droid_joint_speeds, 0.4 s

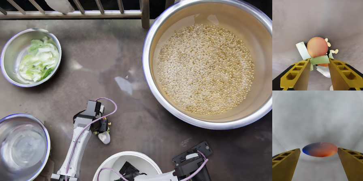R joints 78 99 65 -56 0 -38, 61 -21 51, 0 0 -100, 90 44 0, 93. L joints -37 135 115 -70 0 -7, 362 35 33, -1 0 -100, -50 -87 1, 41. Camera 192 -170 1083, 23 -5 -97, -47 -88 -7

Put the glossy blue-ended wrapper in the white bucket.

[-0.01, -0.44, 0.20, -0.25, 0.06, 0.28, 0.00, 0.09, -0.27, -0.15, 0.01, 0.00, 0.01, 0.61]
